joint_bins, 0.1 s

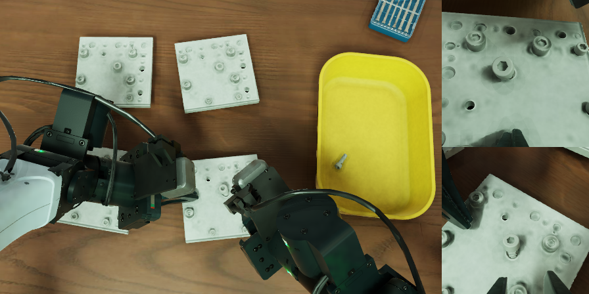R joints 39 71 27 3 0 0, 263 -46 95, 55 46 -70, 63 -77 -1, 19. L joints -17 105 47 -14 52 60, 280 38 48, -2 -80 -60, -99 -6 11, 0. Camera 142 4 712, 30 -2 -95, 0 -100 2

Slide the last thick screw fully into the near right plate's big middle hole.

128 128 128 128 128 128 48 128 128 128 127 128 128 0
